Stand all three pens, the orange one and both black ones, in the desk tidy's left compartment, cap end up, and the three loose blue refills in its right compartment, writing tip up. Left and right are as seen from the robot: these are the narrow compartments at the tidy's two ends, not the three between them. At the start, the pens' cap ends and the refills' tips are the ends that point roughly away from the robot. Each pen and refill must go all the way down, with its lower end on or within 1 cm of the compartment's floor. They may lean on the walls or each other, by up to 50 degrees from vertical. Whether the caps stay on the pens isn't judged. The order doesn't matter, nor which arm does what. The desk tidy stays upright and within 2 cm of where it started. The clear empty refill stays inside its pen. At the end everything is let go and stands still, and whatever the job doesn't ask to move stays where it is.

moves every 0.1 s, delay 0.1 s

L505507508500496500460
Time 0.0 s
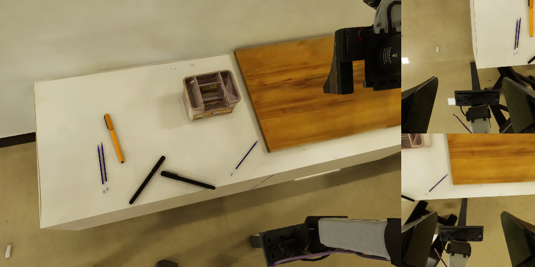C568 R581608318491588546598501518087 L409610283495590544599498516087

L510513516500492499460
L525528526498489497473
L534538533496488496500
L541548537494488496500
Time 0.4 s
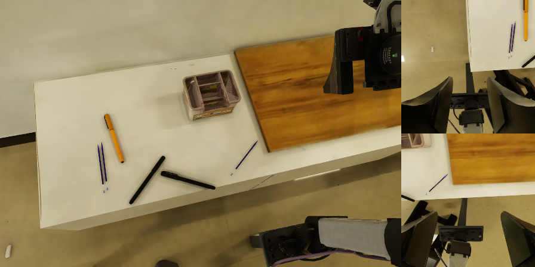C568 R581608318491588546598501518087 L415615288496590542598495520045

L543552539493487495500
L544553538492487496500
L545552537492487496500
L545553536492487496500
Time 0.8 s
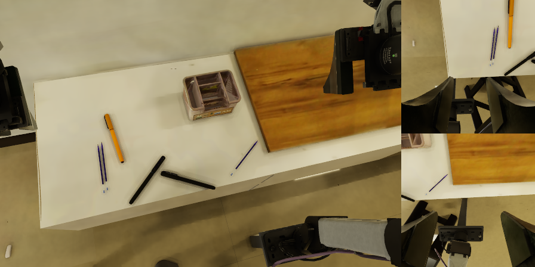C568 R581608318491588546598501518087 L431631299499595532596492526044

L546554534491488496500
L545554532490488496500
L546553531489489497500
L545549532491490497500
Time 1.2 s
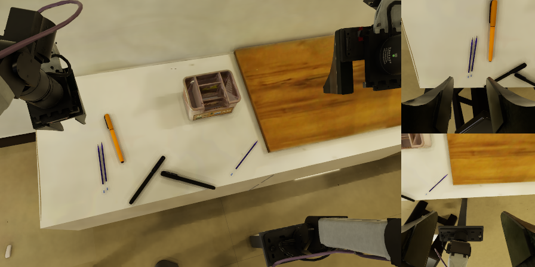C568 R581608318491588546598501518087 L446650309502598520594492534044

L544545532492492497500
L532540522492494498500
L521537512491496500500
L510522503493498500500
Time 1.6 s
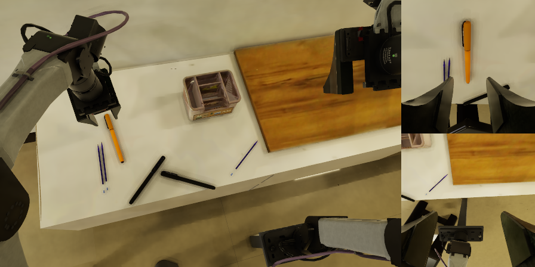C568 R581608318491588546598501518087 L457667319502599511592494539044

L506509499496498500500
L505500498
L505498498
L505498498
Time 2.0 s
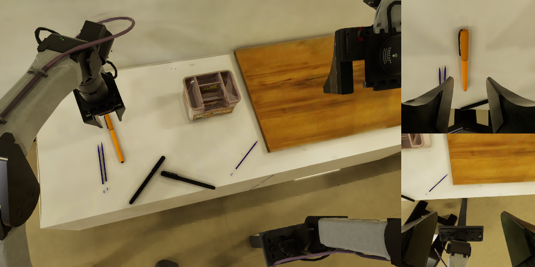C568 R581608318491588546598501518087 L458671320501600508591496541044

L505498498
L504498497
L502500496
L501501495497500500500
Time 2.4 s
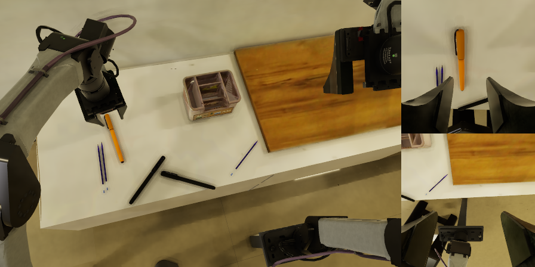C568 R581608318491588546598501518087 L459670321502600509591495541044

L500502495497500500500
L500502495
L499503496
L499502497
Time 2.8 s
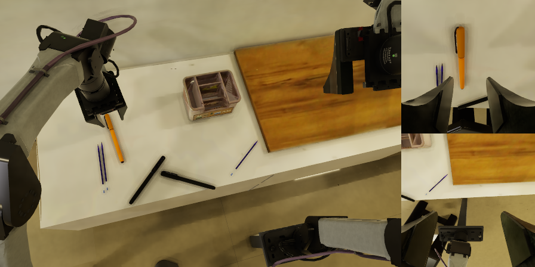C568 R581608318491588546598501518087 L460670320502600508591495541044

L500502498
L499502499
hold
hold
hold
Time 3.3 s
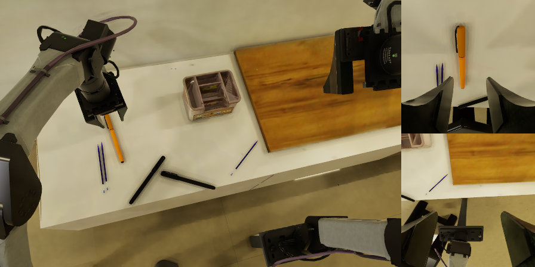C568 R581608318491588546598501518087 L460670319502600507591496541044

hold
L498513500
L496525500500502500500
L495529497499502500500
L495528496498501500500
L496522499498502500500
L497518500498502501500
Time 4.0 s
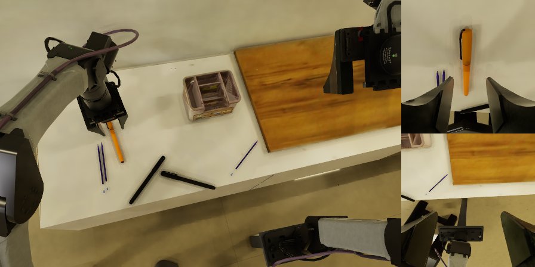C568 R581608318491588546598501518087 L459678316501600502591498542044

L497519500498502501500
L496519499498502501500
L496513501
L496508501
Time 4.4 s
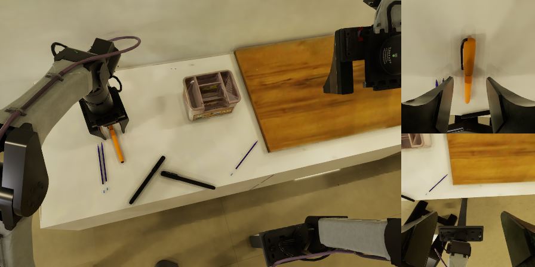C568 R581608318491588546598501518087 L459683315500600498591501542044

L497505502
L497505502
L497504502
L497504502
L497504501
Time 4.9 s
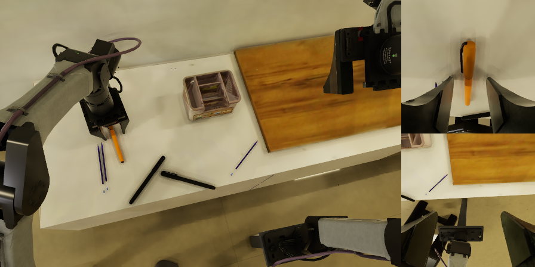C568 R581608318491588546598501518087 L459683315500600498591501541044

L497504501
L497504501
L498503500
L498503500
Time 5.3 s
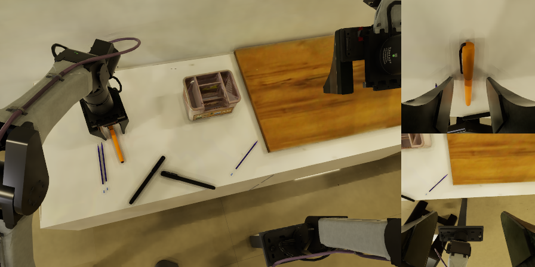C568 R581608318491588546598501518087 L459683316501600498592500540044

L498503499
L498503499
L498503499
L498503499
L498503499
L498503499
L498503499
L498503499500499501460
L498503499500499501460
L497501500500499502475
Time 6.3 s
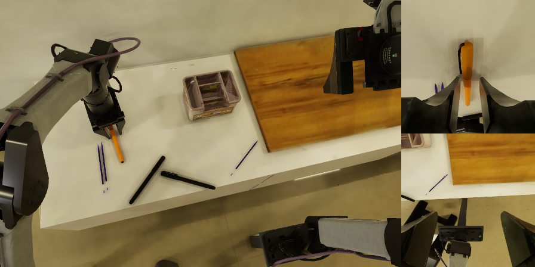C568 R581608318491588546598501518087 L459683316503600498592498540018

L496501499500499503492
L496501499499499503491
L496501499500499503491
L497490504503500501492
L499478509507500500491
L503462517517501501492
L507445526526502503492
